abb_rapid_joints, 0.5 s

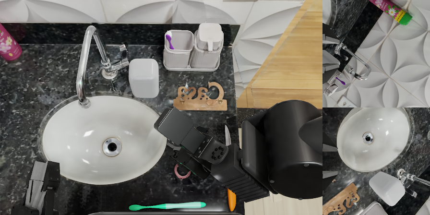R joints -129 -33 142 -149 -120 6 -41, 294 -35 144, 41 37 -83, 80 -59 13, 33. L joints 76 23 -5 -143 42 -32 -4, 227 235 173, 99 -11 2, -10 -79 60, 35. Camera 157 2 757, 33 0 -94, 1 -100 0
T_ROB_R: MoveAbsJ [-129.0,-33.1,141.6,-148.7,-120.0,5.6,-41.4], vmax, fine, tool0;
T_ROB_R: g_MoveTo 33.1;
T_ROB_L: MoveAbsJ [75.9,23.0,-4.5,-142.5,42.1,-31.6,-4.1], vmax, fine, tool0;
T_ROB_L: g_MoveTo 35.3;

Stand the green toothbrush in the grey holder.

T_ROB_R: MoveAbsJ [-127.2,-11.2,129.0,-140.7,-131.5,21.2,-33.0], vmax, fine, tool0;
T_ROB_R: g_MoveTo 33.6;
T_ROB_L: g_MoveTo 35.9;
